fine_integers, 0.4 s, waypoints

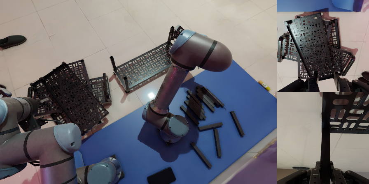R 610 -650 160, 87 1 -50, -2 100 -1, 22. L 377 290 421, 45 2 -89, 1 100 3, 36. Camera -2 24 1003, 34 -20 -92, -51 -86 0
61021,-65006,16011,-256,20912,24,2158,37745,29006,42144,259,26708,341,3619

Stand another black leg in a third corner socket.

60991,-64980,15808,-257,20909,11,456,37745,29006,42147,259,26708,341,3645
